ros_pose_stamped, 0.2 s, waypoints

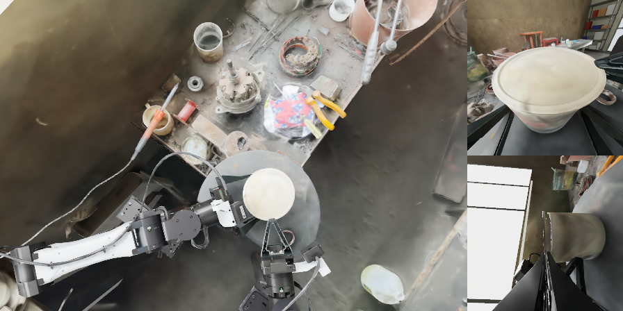R 226 -18 297, 74 68 0, 6 -6 -100, 3. L 251 49 248, 81 -54 -20, -57 -82 -7, 94. Camera 240 96 982, 8 6 -99, 59 -81 0
right_pose: {position: {x: 0.2263, y: -0.0184, z: 0.2967}, orientation: {x: -0.658, y: 0.258, z: -0.311, w: 0.636}}
right_gripper: {position: 0.0030}
left_pose: {position: {x: 0.2514, y: 0.0490, z: 0.2477}, orientation: {x: 0.734, y: -0.252, z: 0.610, w: 0.161}}
left_gripper: {position: 0.0941}

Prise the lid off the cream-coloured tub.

right_pose: {position: {x: 0.2213, y: -0.0202, z: 0.3276}, orientation: {x: -0.637, y: 0.247, z: -0.319, w: 0.657}}
right_gripper: {position: 0.0000}
left_pose: {position: {x: 0.2481, y: 0.0512, z: 0.2181}, orientation: {x: 0.756, y: -0.266, z: 0.580, w: 0.146}}
left_gripper: {position: 0.0837}
